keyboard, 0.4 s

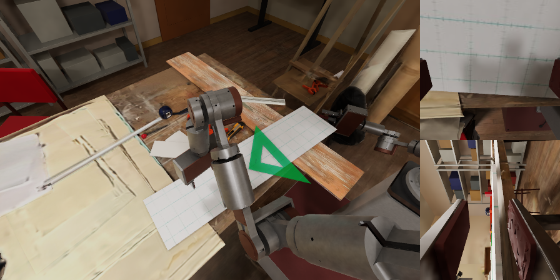R 568 702 704, -91 0 42, 0 100 0, 26. L -20 592 303, 3 100 1, 77 -3 64, 84. Camera 725, 0 79 61, 100 0 0

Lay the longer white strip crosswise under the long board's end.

R> d5 r25 w4
